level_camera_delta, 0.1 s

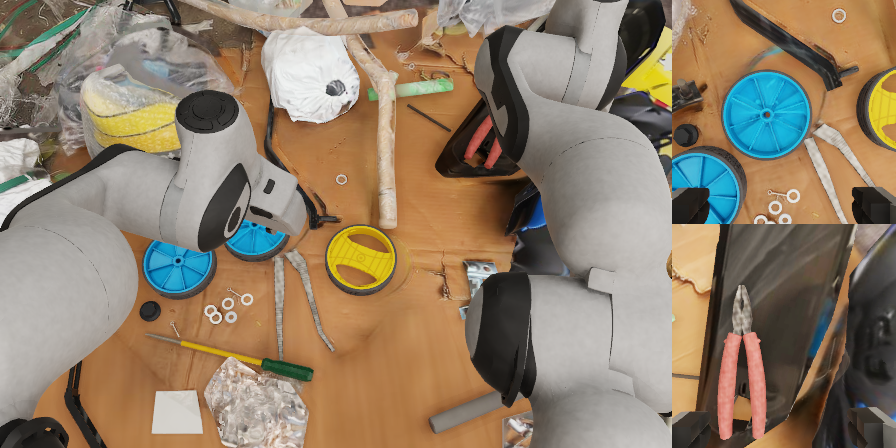R 341 816 579, 3 100 4, 88 -1 -48, 77. L -142 814 376, 0 100 0, 94 0 -35, 78. Camera 973, 0 91 41, 100 0 0

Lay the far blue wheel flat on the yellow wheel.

R500500500500500500501 L532546518500505500500
